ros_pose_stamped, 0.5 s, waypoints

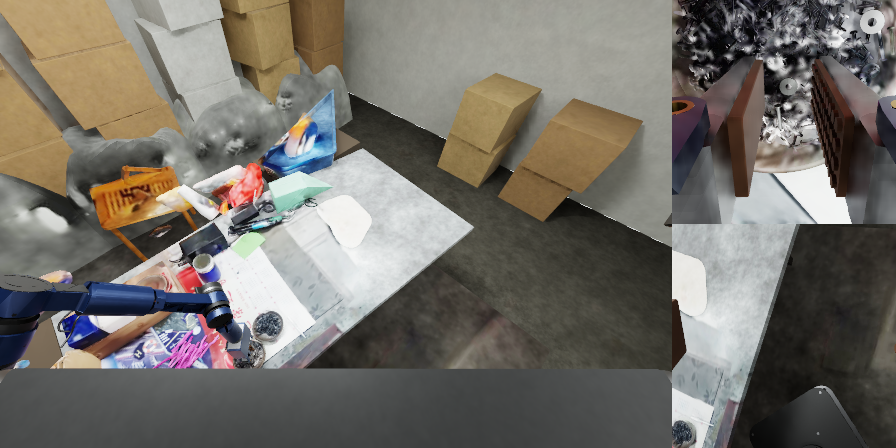R 249 -508 739, 57 -1 -82, -51 -79 -34, 75. L 267 293 41, -1 0 -100, 100 6 -1, 19. Base. Camera 23 1 1049, 63 0 -78, 0 -100 0
right_pose: {position: {x: 0.2494, y: -0.5082, z: 0.7387}, orientation: {x: -0.902, y: 0.314, z: -0.281, w: 0.093}}
right_gripper: {position: 0.0752}
left_pose: {position: {x: 0.2668, y: 0.2935, z: 0.0411}, orientation: {x: -0.685, y: -0.729, z: 0.001, w: 0.004}}
left_gripper: {position: 0.0187}
base: {forward: 0.0000, left: 0.0000, turn_left: 0.000}

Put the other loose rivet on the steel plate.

right_pose: {position: {x: 0.2492, y: -0.5084, z: 0.7385}, orientation: {x: -0.902, y: 0.315, z: -0.281, w: 0.093}}
left_pose: {position: {x: 0.2670, y: 0.2939, z: 0.0287}, orientation: {x: -0.688, y: -0.726, z: 0.001, w: 0.004}}
left_gripper: {position: 0.0205}
